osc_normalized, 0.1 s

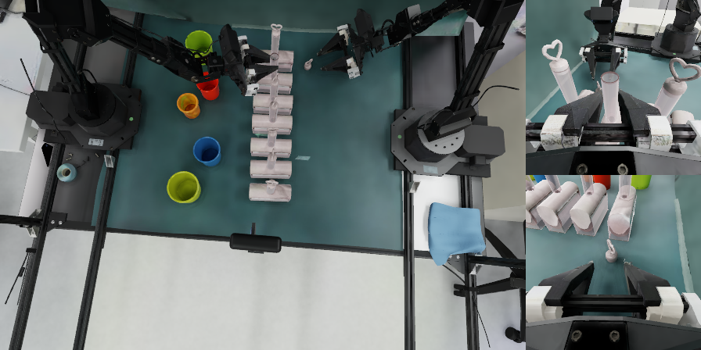R 225 -156 31, -23 90 -37, 97 24 -2, 43. L 146 -8 127, 29 -94 -20, -95 -30 1, 18. Camera -315 -9 901, 20 1 -98, 8 -100 1

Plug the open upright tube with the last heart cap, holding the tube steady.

[-0.005, 0.027, -0.011, 0.000, 0.000, 0.000, -0.35, 0.000, -0.001, 0.005, -0.010, -0.001, -0.006, 1.00]
